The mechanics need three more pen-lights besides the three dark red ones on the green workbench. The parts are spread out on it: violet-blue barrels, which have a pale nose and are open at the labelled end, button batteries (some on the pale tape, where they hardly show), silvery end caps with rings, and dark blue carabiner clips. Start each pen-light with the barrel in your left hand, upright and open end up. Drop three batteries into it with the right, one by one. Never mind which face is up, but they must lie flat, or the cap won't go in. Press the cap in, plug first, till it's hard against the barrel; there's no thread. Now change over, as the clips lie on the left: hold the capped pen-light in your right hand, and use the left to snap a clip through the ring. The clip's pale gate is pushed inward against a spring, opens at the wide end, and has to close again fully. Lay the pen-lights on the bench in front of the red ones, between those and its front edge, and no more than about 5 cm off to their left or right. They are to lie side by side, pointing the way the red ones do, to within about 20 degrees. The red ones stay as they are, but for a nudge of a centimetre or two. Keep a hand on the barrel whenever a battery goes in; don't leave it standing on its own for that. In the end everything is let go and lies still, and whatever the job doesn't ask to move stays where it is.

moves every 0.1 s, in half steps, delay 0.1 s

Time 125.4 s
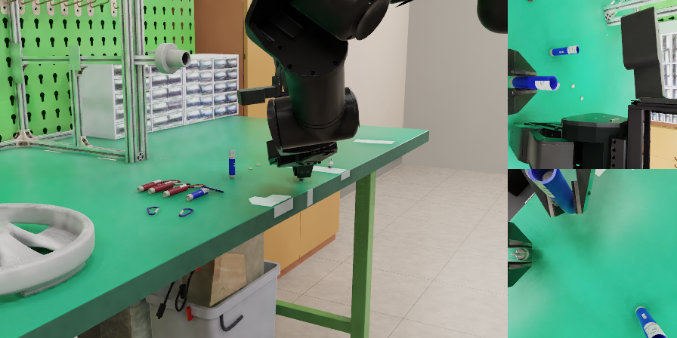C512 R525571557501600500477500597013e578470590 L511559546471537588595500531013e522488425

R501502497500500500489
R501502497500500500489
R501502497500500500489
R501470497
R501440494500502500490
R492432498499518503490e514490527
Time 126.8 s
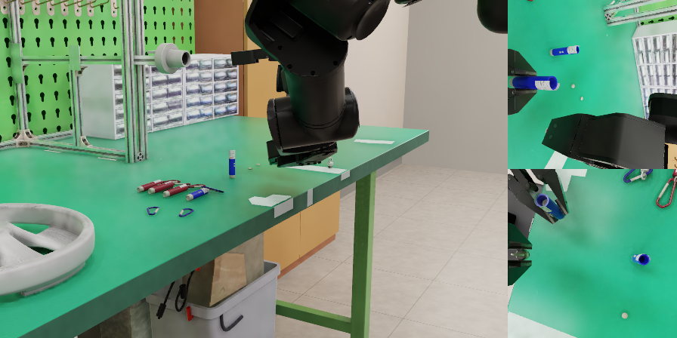C512 R523552554501600499529501596012e585470599 L511559546471537588595500531013e522488425

R494474494498538501490
R493472493497538499490e506486513
R493472493497538499490e503480512
R491470501502536499490
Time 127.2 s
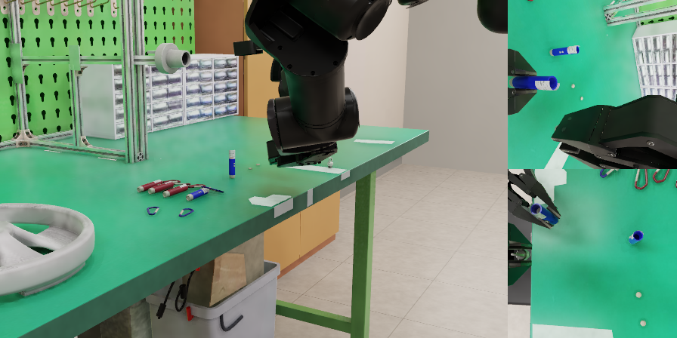C512 R521547552501600497556502583012e587471602 L511559546471537588595500531013e522488425

R493472497500536500490
R487476490498538501490
R487480487497538499490
R479488478497536499490e481496484
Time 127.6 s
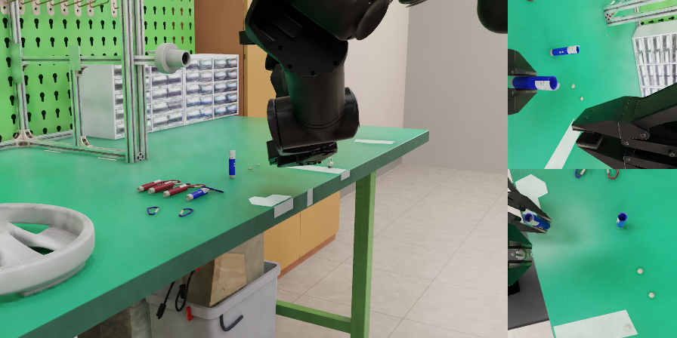C512 R519542552501600497577501564012e587470602 L511559546471537588595500531013e522488425

R475494471498532501490e474494476
R481496481501520502490
R483500484500516500490
R483502484500518500490
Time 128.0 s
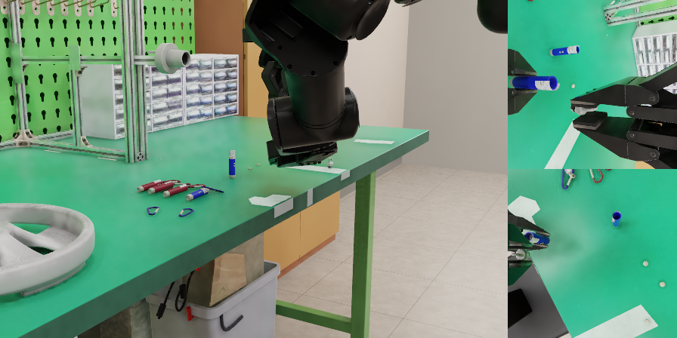C512 R515541548500600496588502547012e584470599 L511559546471537588595500531013e522488425

R485500483500516500490
R486498485499514498490
R489498490500510500490
R492504491498508501490
